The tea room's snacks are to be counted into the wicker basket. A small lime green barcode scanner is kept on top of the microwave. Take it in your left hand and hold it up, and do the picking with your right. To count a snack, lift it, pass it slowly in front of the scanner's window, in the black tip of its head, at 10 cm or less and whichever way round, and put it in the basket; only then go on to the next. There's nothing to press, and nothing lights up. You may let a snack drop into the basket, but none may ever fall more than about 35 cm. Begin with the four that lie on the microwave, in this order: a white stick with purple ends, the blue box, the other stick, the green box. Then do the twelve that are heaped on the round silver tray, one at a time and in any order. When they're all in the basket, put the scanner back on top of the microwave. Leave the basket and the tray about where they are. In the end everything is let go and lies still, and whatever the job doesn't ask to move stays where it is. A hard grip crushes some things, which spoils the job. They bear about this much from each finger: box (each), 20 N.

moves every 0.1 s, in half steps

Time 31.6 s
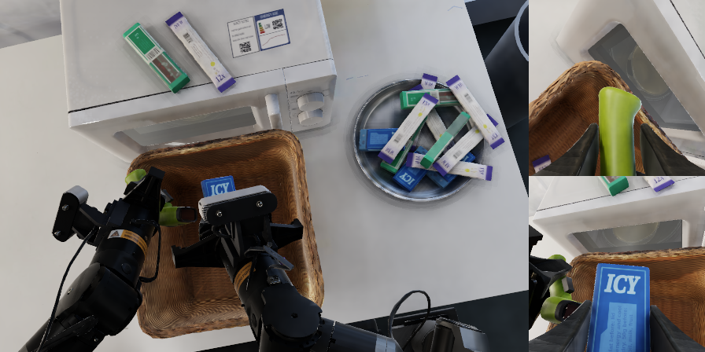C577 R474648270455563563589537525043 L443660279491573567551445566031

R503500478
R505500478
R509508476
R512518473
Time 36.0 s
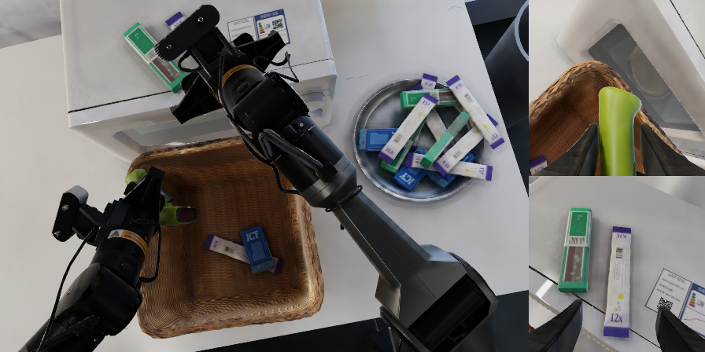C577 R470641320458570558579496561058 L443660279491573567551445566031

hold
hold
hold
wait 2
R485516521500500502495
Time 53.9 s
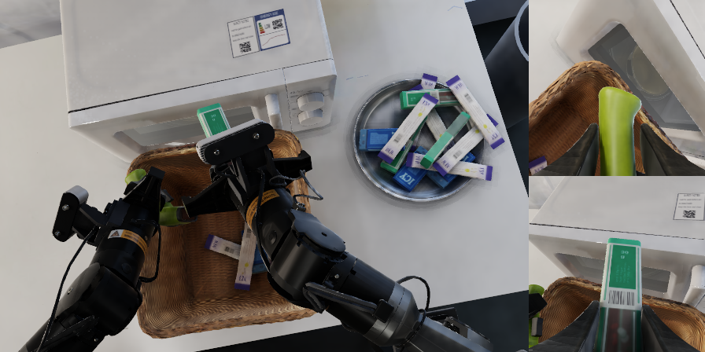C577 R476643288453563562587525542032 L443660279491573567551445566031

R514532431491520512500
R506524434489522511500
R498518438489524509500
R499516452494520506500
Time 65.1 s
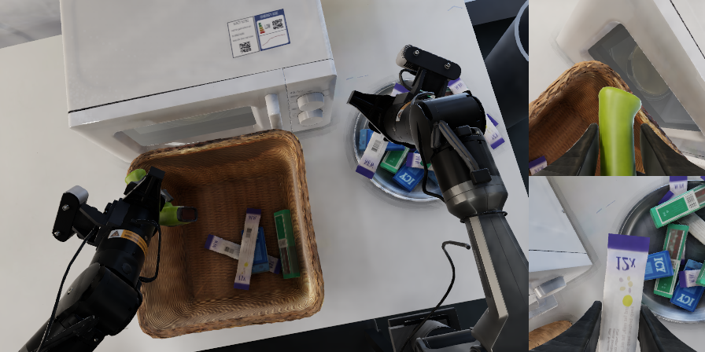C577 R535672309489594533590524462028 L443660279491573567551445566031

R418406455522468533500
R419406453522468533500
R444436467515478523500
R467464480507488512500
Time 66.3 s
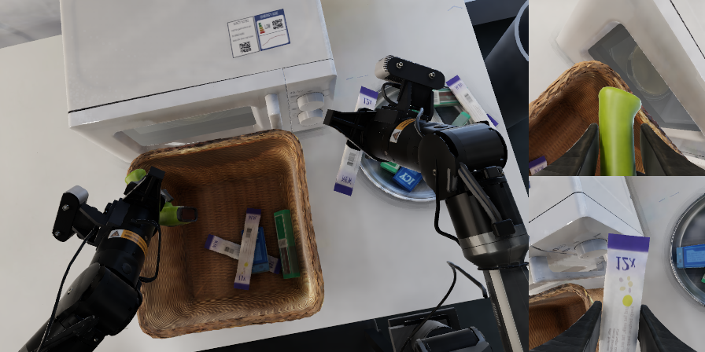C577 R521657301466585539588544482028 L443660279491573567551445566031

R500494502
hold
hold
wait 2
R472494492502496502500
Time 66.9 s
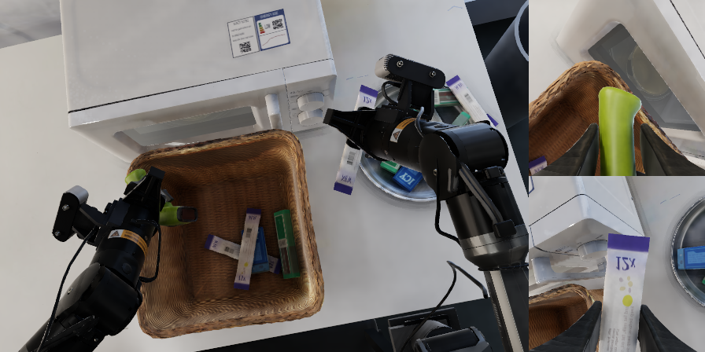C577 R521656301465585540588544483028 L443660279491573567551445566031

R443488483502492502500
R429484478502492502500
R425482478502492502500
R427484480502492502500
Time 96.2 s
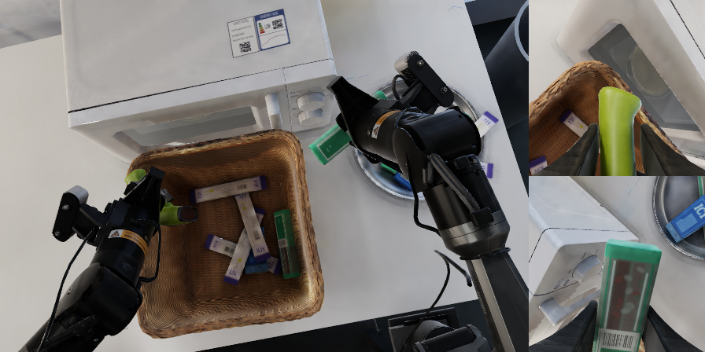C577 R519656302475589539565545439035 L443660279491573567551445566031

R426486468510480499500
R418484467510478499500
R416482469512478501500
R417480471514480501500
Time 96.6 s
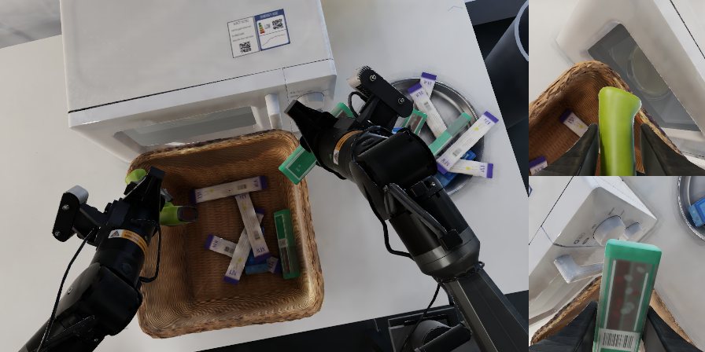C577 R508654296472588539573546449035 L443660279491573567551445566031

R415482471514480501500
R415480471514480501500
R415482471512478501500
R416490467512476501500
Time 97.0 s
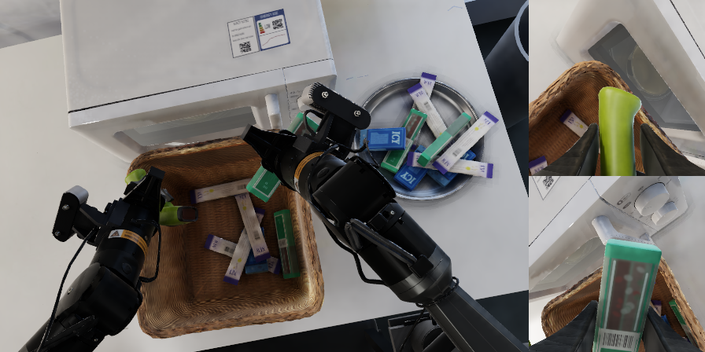C577 R494650289467584542579549464035 L443660279491573567551445566031

R414496463512474499500
R416500461512474499500
R421502453512474499500
R425504446514472499500
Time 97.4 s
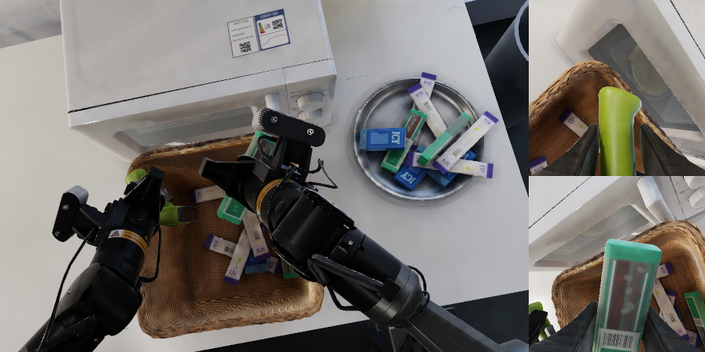C577 R482648281461582542585550481035 L443660279491573567551445566031

R439506452512478499500
R458508464508486498500
R476512471502494498500
R487514473
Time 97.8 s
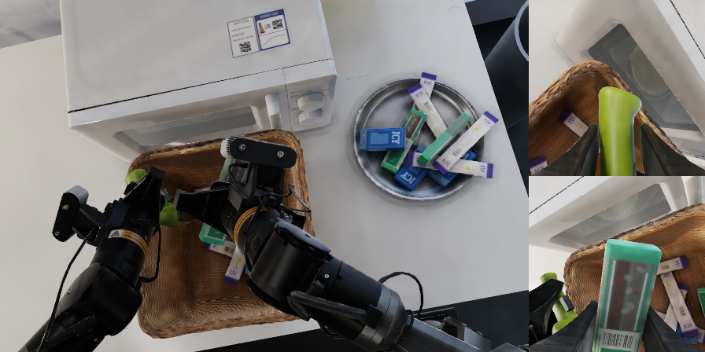C577 R476647275458580543586550490035 L443660279491573567551445566031

R492514469
R496514468
R498510466
R500508466
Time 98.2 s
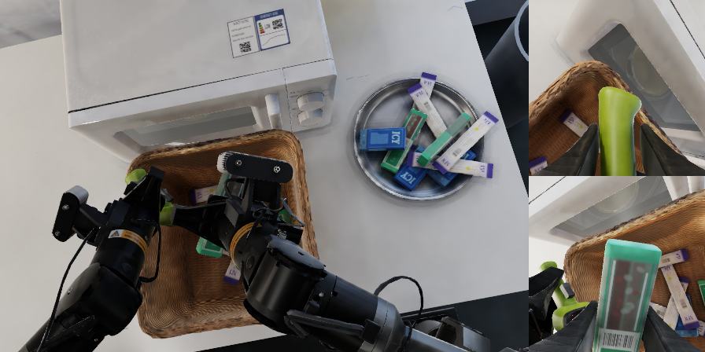C577 R475648271458580543586550491035 L443660279491573567551445566031

R500508466
R506516468
R510524471
R520544473
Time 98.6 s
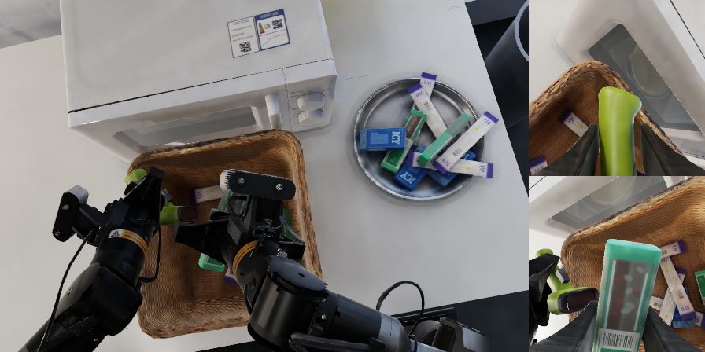C577 R476650266459581543586549490035 L443660279491573567551445566031

R524560473
R515546483500498502516
R503526490500498502516
R494508496502498504509
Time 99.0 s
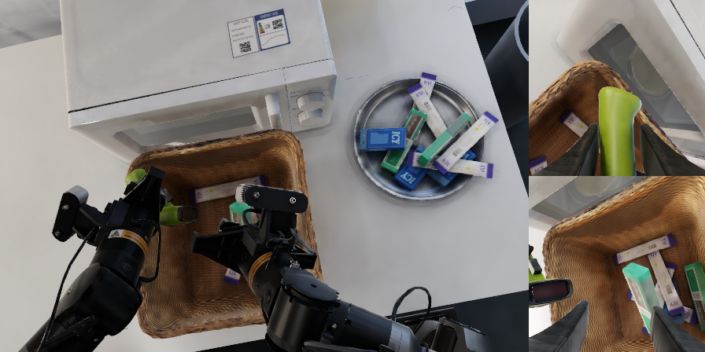C577 R479656264459581542587549490049 L443660279491573567551445566031

R494506496
R496508496
R496508496
R524510509496504498510
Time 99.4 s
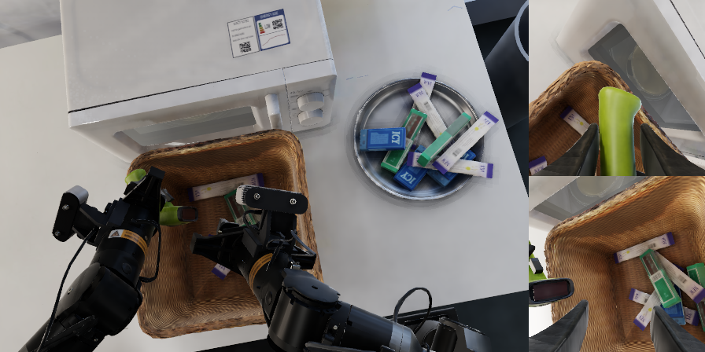C577 R479656264458580543586550490052 L443660279491573567551445566031

R551514525492510494510
R568516534490512491505
R578518534489512489500
R582520535487514489500
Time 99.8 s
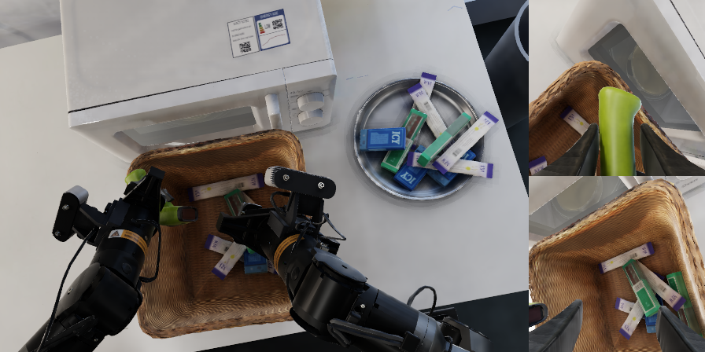C577 R489658270464583543587547483059 L443660279491573567551445566031

R580522533487514489500
R580524533485512489500
R580524531485512489500
R579524528487512489500
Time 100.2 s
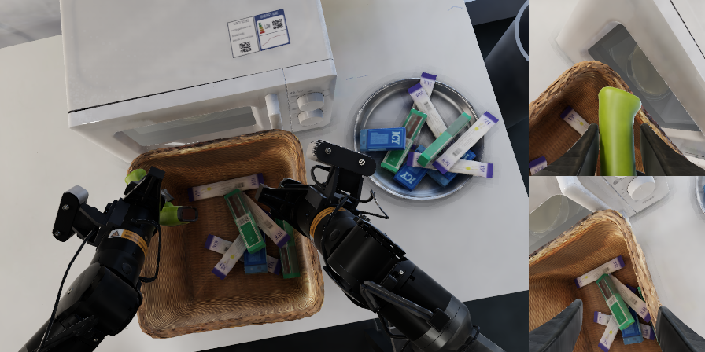C577 R502660277471587541587541473059 L443660279491573567551445566031

R579526528487512489500
R578528530485512489500
R577528528485512489500
R577532528485512489500
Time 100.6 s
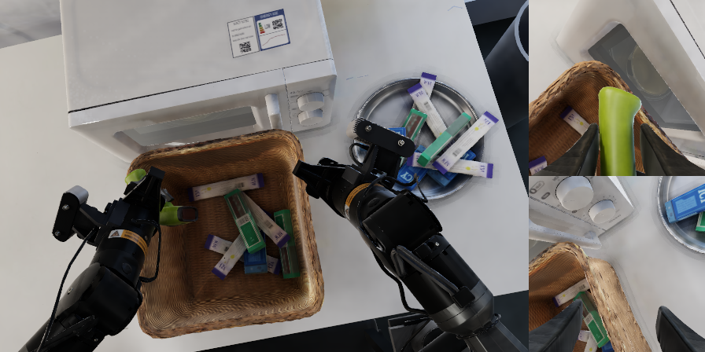C577 R515663283479590539586536465059 L443660279491573567551445566031

R575538528483512489500
R572542530483512489500
R572544530482512491500
R572544530482514491500
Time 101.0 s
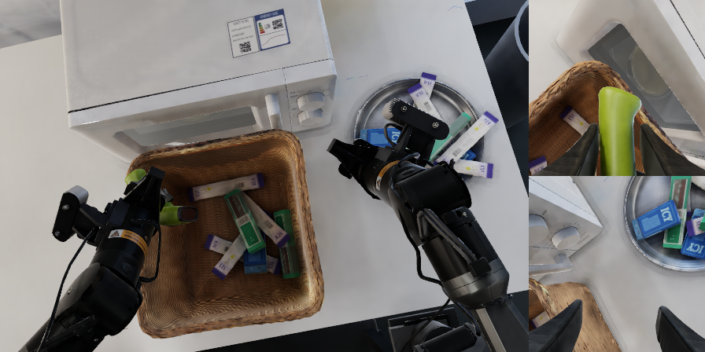C577 R528667290487592536585529456059 L443660279491573567551445566031

R571544528482514491500
R571546528480514491500
R570546530482512491500
R568544530482512493500
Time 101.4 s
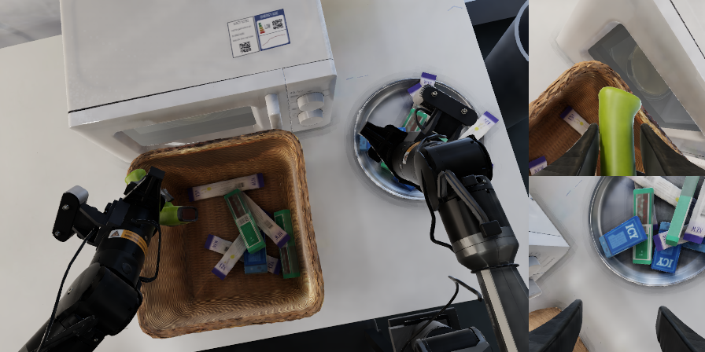C577 R540674295495595529582521447059 L443660279491573567551445566031

R568542534484512493500
R568540536486514493500
R568540536488514493500
R570540538488514491500
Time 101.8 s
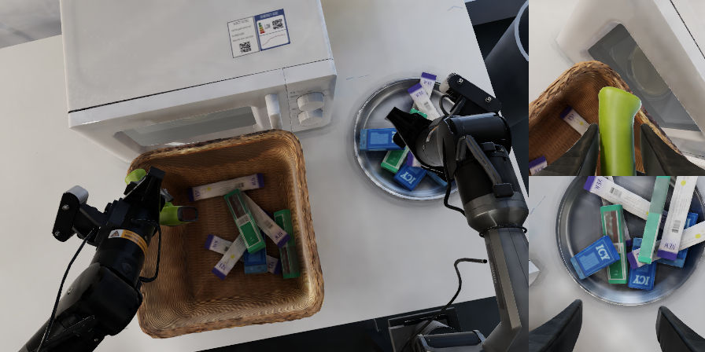C577 R551680300501597522578513439059 L443660279491573567551445566031

R572540542490512491500
R568536540490512491500
R548526531494508494500
R541522524494506496500
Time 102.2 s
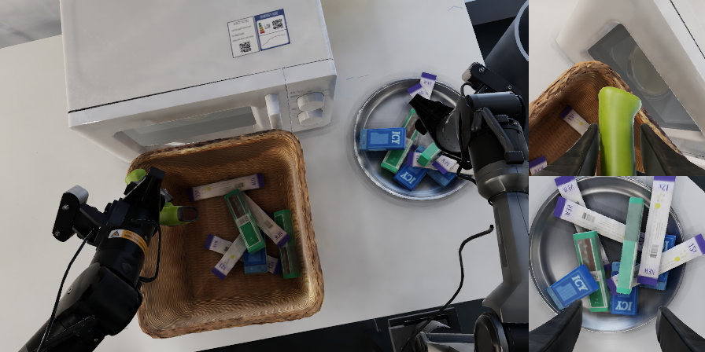C577 R561685305506598518575507434059 L443660279491573567551445566031

R537522522494506496500
R535522522494506496500
R531520520494506496500
R527516518496504498500
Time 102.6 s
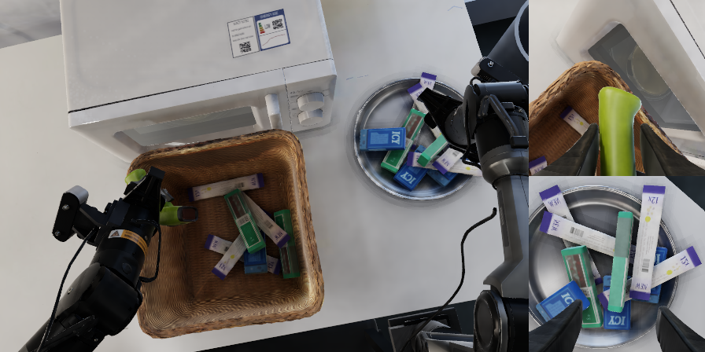C577 R565688307508598515573504432059 L443660279491573567551445566031

R523514513496504498500
R521512511
R519512511496504498500
R519512511
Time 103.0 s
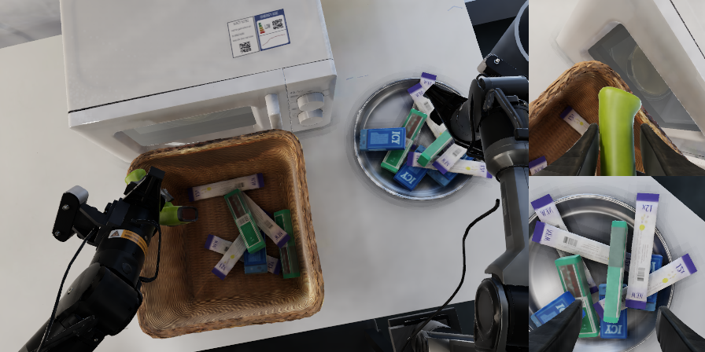C577 R568689309510599514572503430059 L443660279491573567551445566031

R517512511
R514510507
R510508507
R506506504
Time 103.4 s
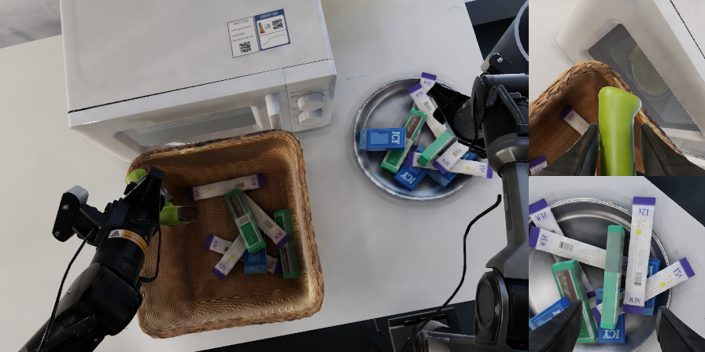C577 R569690310510599513571502430059 L443660279491573567551445566031

R506504504
R506504504
R504504504
R504504504
R502504502
hold
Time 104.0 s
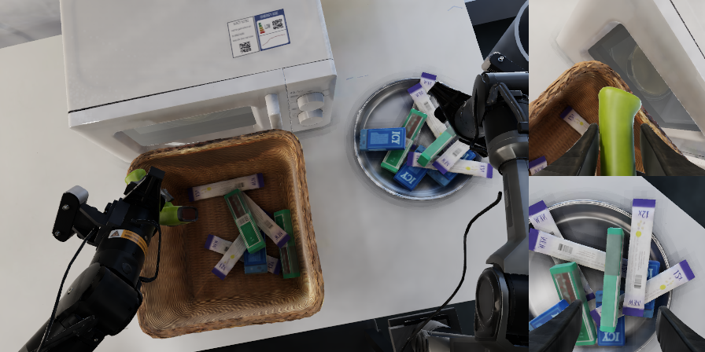C577 R570691310510599513571501430059 L443660279491573567551445566031

hold
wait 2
R498512500496502498495
R494524502492500496495
R490534501490500495494
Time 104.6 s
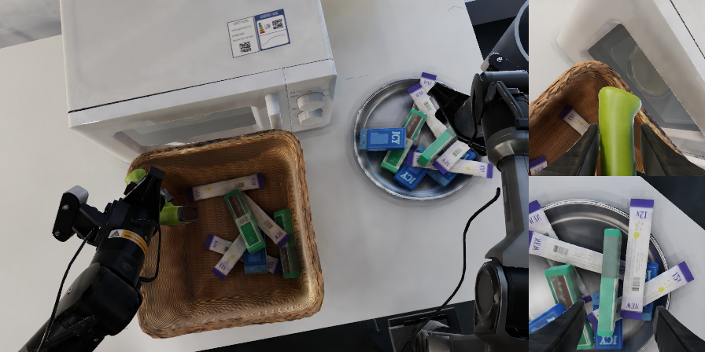C577 R571693310512599510571499430054 L443660279491573567551445566031

R488536501490500495494
R486536501490500495494
R486536503490500495494
R486536503490500495494
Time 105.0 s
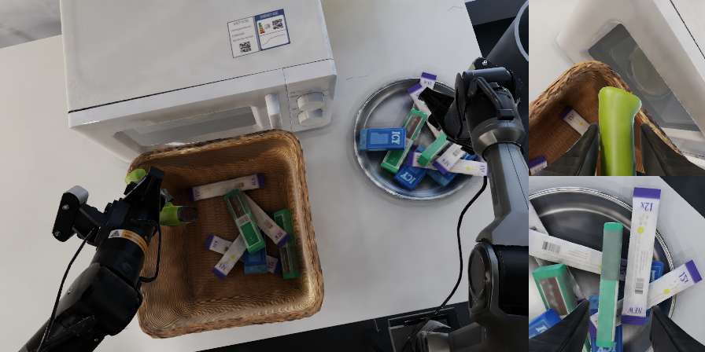C577 R569699311514599504571493430045 L443660279491573567551445566031

R488536501490500495494
R490538501492500496494
R492542500494500496494
R496544500496500498495
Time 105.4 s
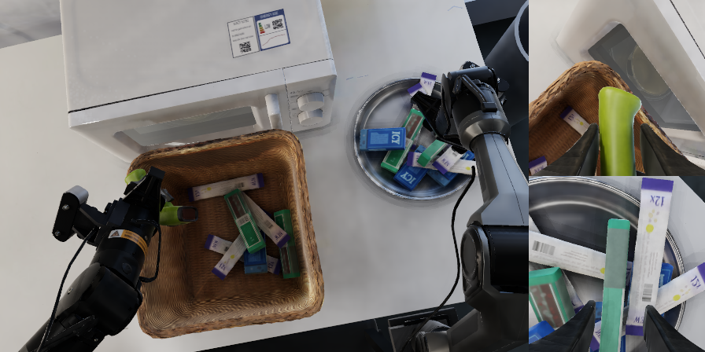C577 R568705311516599500572488431038 L443660279491573567551445566031

R498546496
R500544492
R499538490
R498524492498502500495
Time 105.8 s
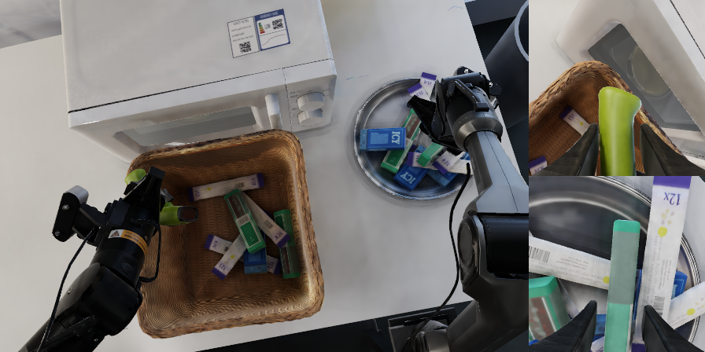C577 R568712312516599500572488432035 L443660279491573567551445566031

R496514492498502500495
R497508490498502500494
R499506490498502500494
R499506490498502500494
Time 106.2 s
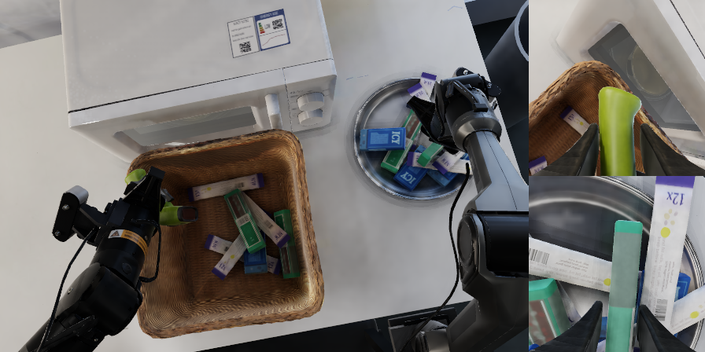C577 R568712312516599500572488432027 L443660279491573567551445566031

R497506490498502500494
R498504492498502500494
R498502494498500500494
R498500498500500500494
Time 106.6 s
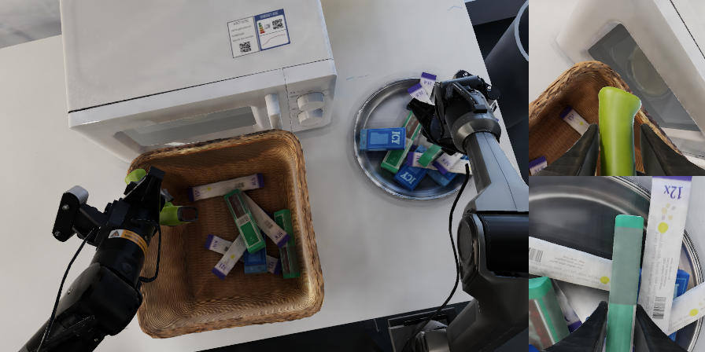C577 R568713311516599499571488431019 L443660279491573567551445566031

hold
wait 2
R498484498500500500507
R496470500
R496448500
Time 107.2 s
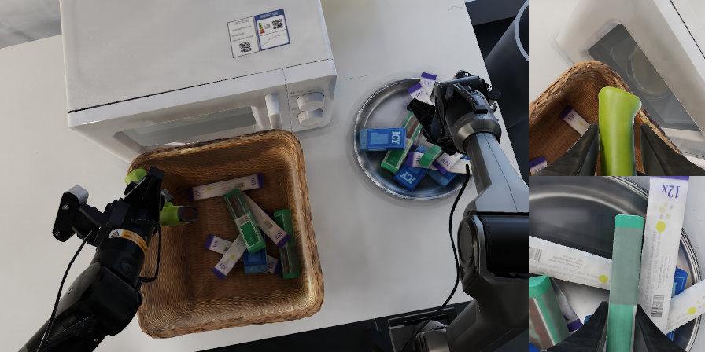C577 R568712310517599499571487431018 L443660279491573567551445566031

R496428504504500500500
R484402503510496503500
R472388498516492507500
R443386485521482515500
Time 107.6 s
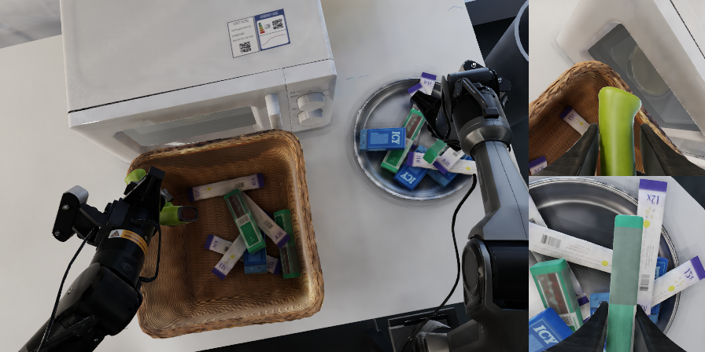C577 R566698310516599504573491432018 L443660279491573567551445566031

R419390473525476521500
R404396464525472525500
R398402458525470525500
R398404456525470525500
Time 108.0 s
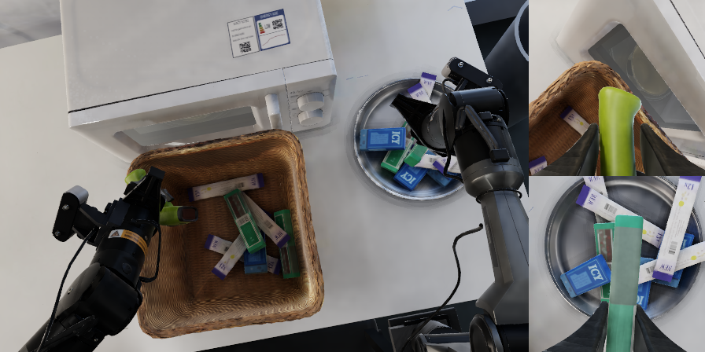C577 R552681305502598520582510443018 L443660279491573567551445566031

R400404456525470525500
R400404458525470525500
R400404458525470525500
R398402456525470525500
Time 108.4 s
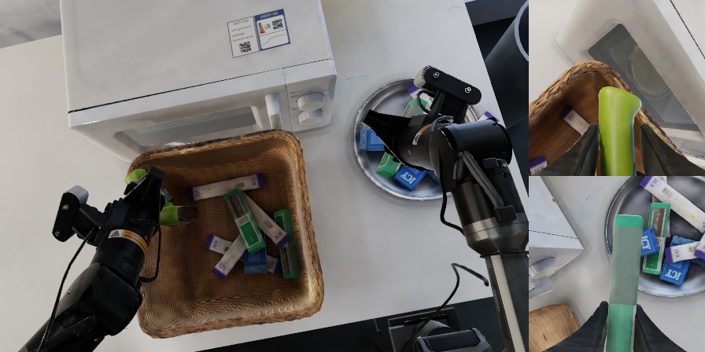C577 R536667298486594532587527460018 L443660279491573567551445566031

R398400454527468526500
R432428470519478519500
R463454488511488513500
R484474499506496506500
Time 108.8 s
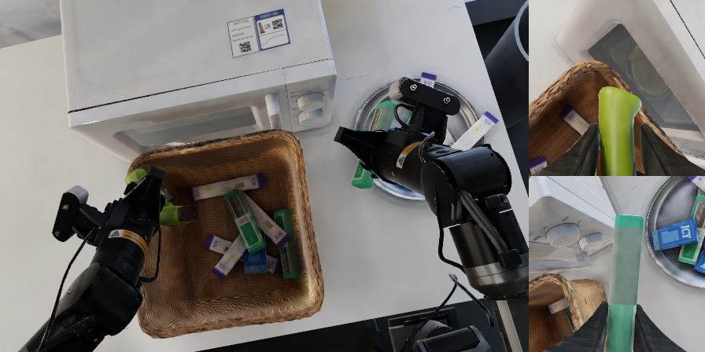C577 R527658293475589538588537471018 L443660279491573567551445566031

R492480502504496504500
R492482502504498504500
R492482502504498504500
R494486500
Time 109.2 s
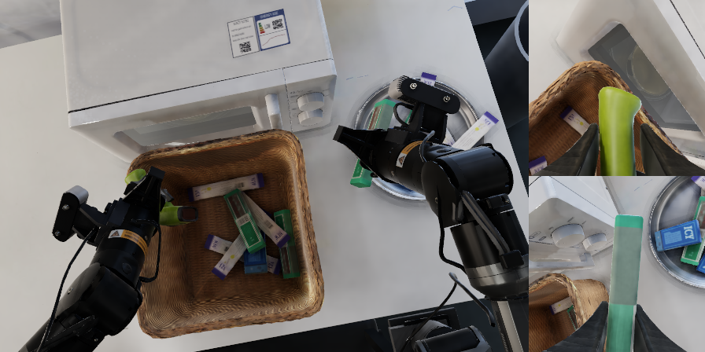C577 R526657293473589538588538472018 L443660279491573567551445566031

R496490500
R498494500
hold
hold
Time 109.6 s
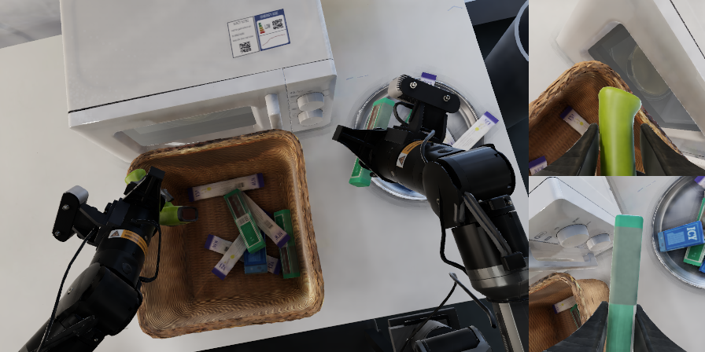C577 R525656293473588539588539473018 L443660279491573567551445566031

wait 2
R476484491504494498500
R451470479506490498500
R441462475506488498500
R437468476508488498500
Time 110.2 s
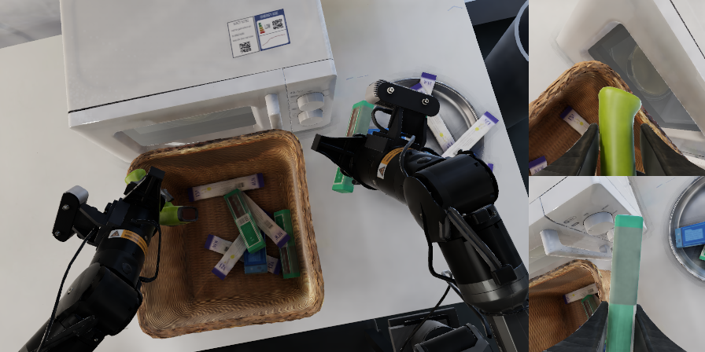C577 R517651290469587539589541480018 L443660279491573567551445566031

R433476478508488498500
R429480480508488498500
R425486484508488498500
R420496489508490496500
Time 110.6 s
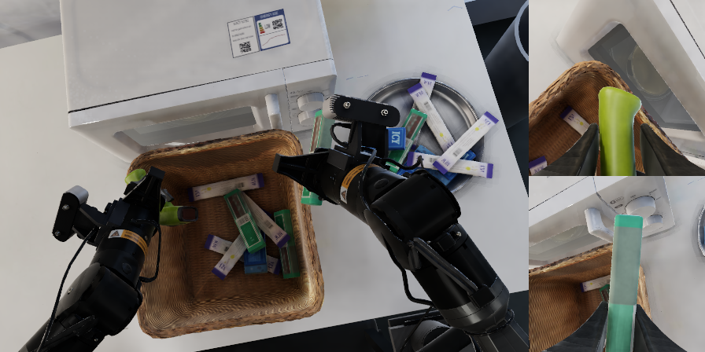C577 R505647285465585540590542490018 L443660279491573567551445566031

R418506491508490496500
R414510493508490496500
R414510491510488499500
R414510491510488499500
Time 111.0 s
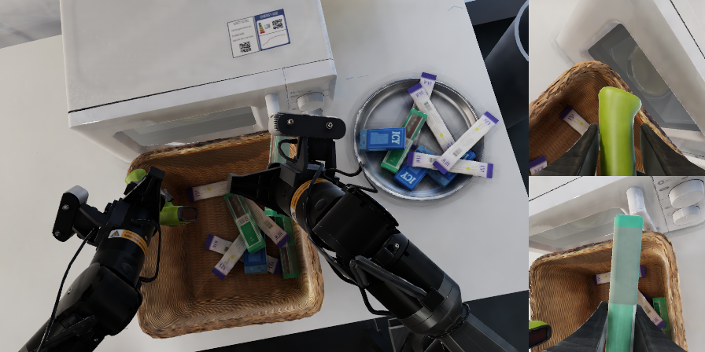C577 R491647281463584540591541499018 L443660279491573567551445566031

R419508479512486499500
R424506468514484501500
R428506460514484501500
R444506465510488501500
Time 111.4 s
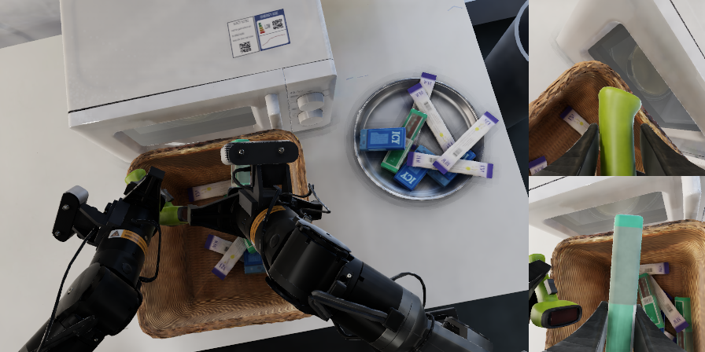C577 R479647274458581541590541511018 L443660279491573567551445566031

R462510470508492498500
R477510477506496498500
R487510481
R493510482
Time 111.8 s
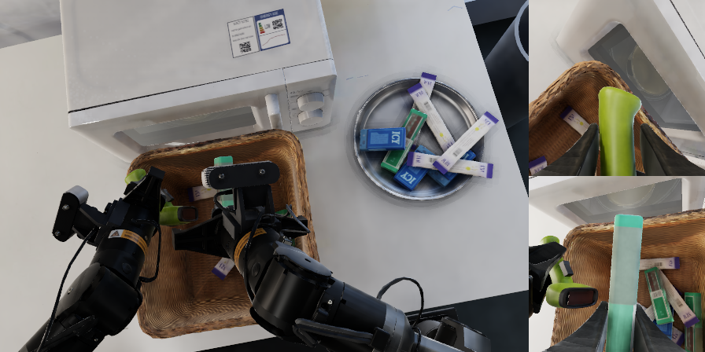C577 R475648268457580541590541515018 L443660279491573567551445566031

R497508478
R501506476
R503506476
R505508476
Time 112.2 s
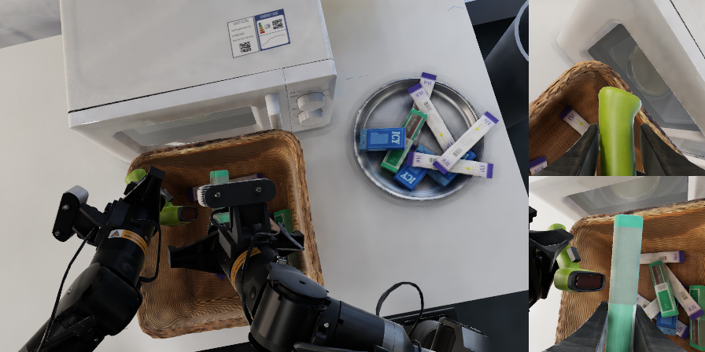C577 R474647264456580541590541516018 L443660279491573567551445566031

R507510476
R519536479
R533560480
R529558486
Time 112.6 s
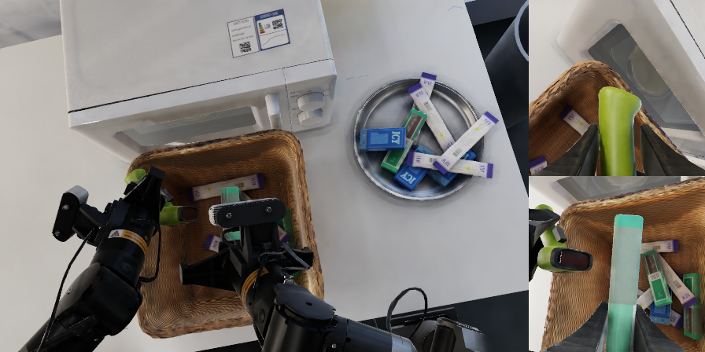C577 R477652259458581541590540515018 L443660279491573567551445566031

R514534495502502500516
R502512502504500502516
R498502506504500502509
R498504506
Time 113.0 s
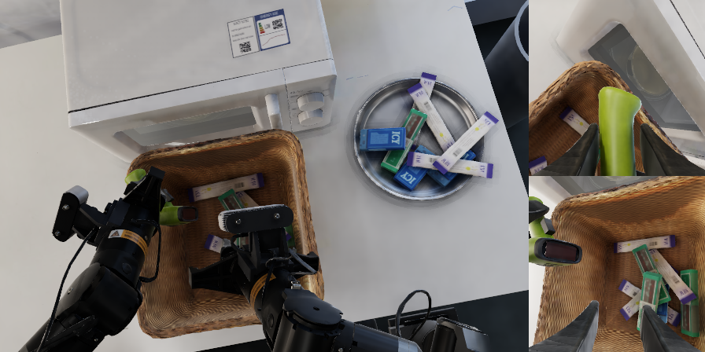C577 R479655258457581541590540514033 L443660279491573567551445566031

R500506506
R500506506
R525516519498508496526
R550524531494514494526
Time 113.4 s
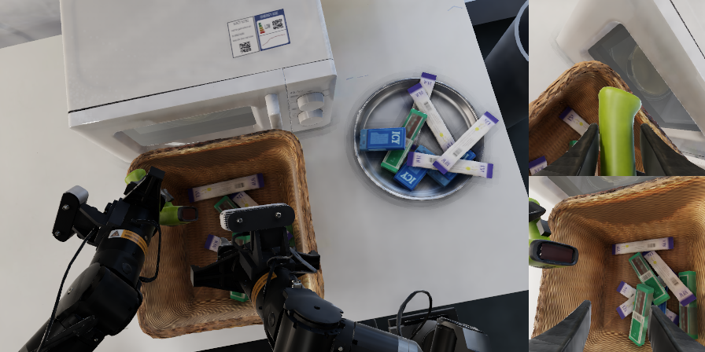C577 R481656260459581542591540513051 L443660279491573567551445566031

R566528540490518491514
R572530540488518491500
R574532538486518491500
R574534536486518491500
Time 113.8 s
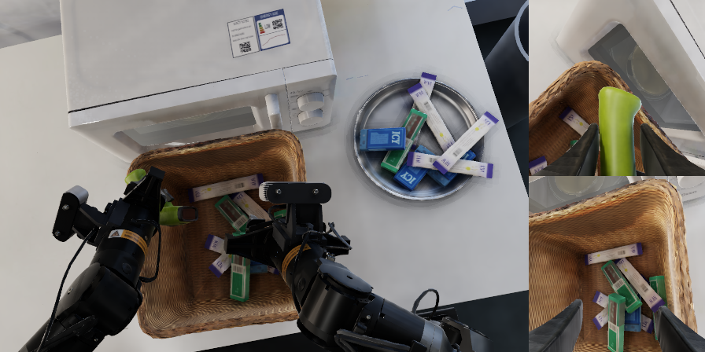C577 R492660267467584543593537501059 L443660279491573567551445566031

R576532536486518491500
R576534536486518491500
R576532534486518491500
R574534534484518491500
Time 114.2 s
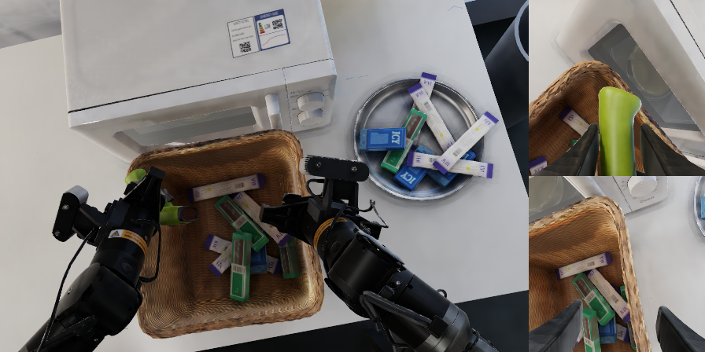C577 R504665275475587541594533488059 L443660279491573567551445566031

R574532534484518491500
R574534532484518491500
R574536532484518491500
R574540532483518489500
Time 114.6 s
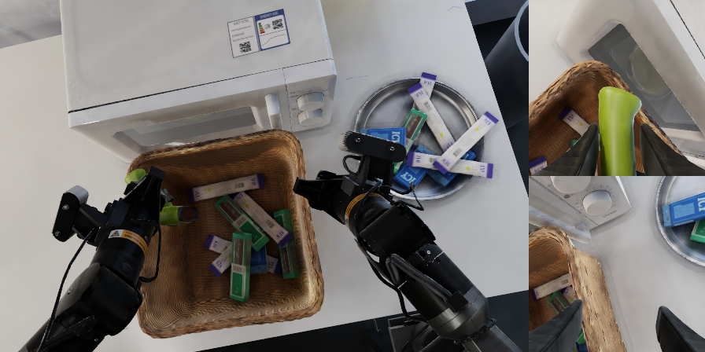C577 R515668281481590540593530478059 L443660279491573567551445566031

R572542532481518489500
R572542532481518489500
R572542532480518491500
R570540534482518493500
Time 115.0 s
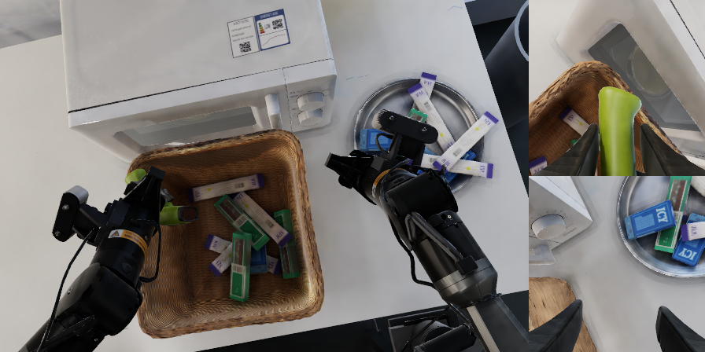C577 R529674288491593535591522464059 L443660279491573567551445566031

R570538536482518493500
R570534538484518493500
R568532538484518493500
R570532538484518493500
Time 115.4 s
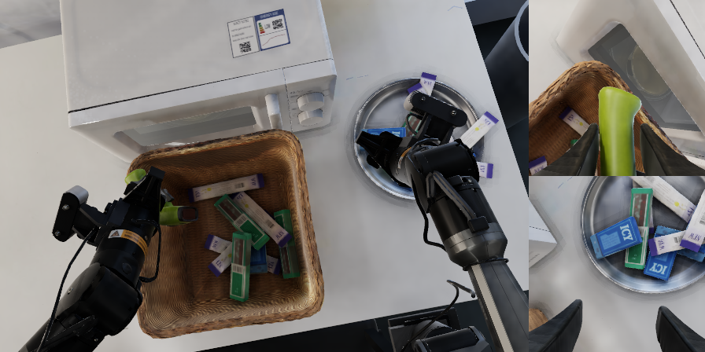C577 R541679295499596529587515453059 L443660279491573567551445566031

R570532538484520493500
R572532538484518493500
R574532538484518493500
R574532538484518493500
